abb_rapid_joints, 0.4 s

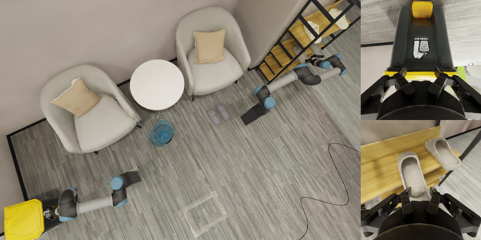R joints -274 -27 31 64 -307 124, 234 -1615 -36, 58 -33 -75, -50 -86 -1, 55. L joints -105 -23 92 -224 -87 -182, 62 1660 -184, 18 89 -41, -98 19 0, 81. Camera -149 265 1869, 22 -11 -97, -46 -89 0
T_ROB_R: MoveAbsJ [-273.5,-26.6,31.0,64.1,-306.8,124.0], vmax, fine, tool0;
T_ROB_R: g_MoveTo 55.2;
T_ROB_L: MoveAbsJ [-104.9,-23.0,91.7,-224.0,-86.5,-181.8], vmax, fine, tool0;
T_ROB_L: g_MoveTo 80.8;

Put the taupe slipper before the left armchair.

T_ROB_R: MoveAbsJ [-273.7,-27.7,31.1,64.8,-306.7,123.8], vmax, fine, tool0;
T_ROB_R: g_MoveTo 72.0;
T_ROB_L: g_MoveTo 80.5;
